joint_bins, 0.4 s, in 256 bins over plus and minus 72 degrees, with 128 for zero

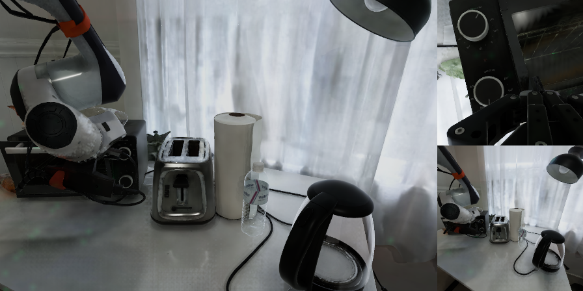R joints 28 14 -10 -134 153 149 -146, 590 211 168, 74 47 -48, -41 88 23, 0. Camera 56 -310 440, 90 29 -33, 32 -95 4

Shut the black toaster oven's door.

135 133 122 133 129 128 130 0
